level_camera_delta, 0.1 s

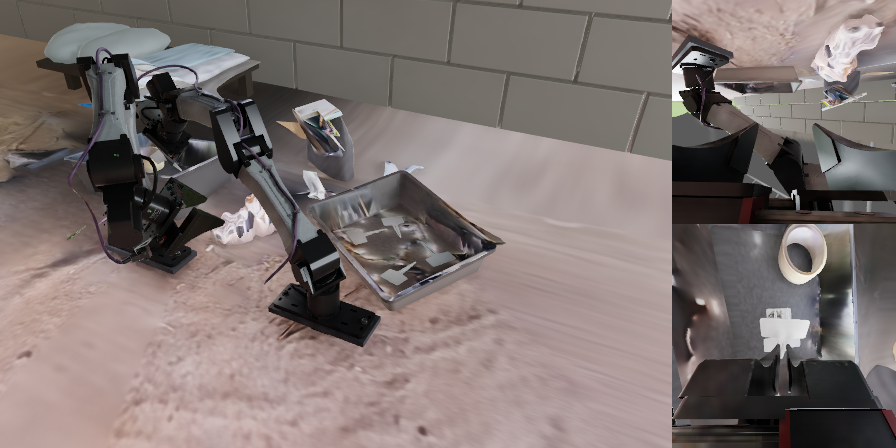R -435 655 1293, -47 72 50, 50 -24 83, 9. L -261 593 934, 60 68 42, -52 -6 85, 87. Camera 790, 0 56 83, 100 1 0

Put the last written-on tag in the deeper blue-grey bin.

R498533528508503498491
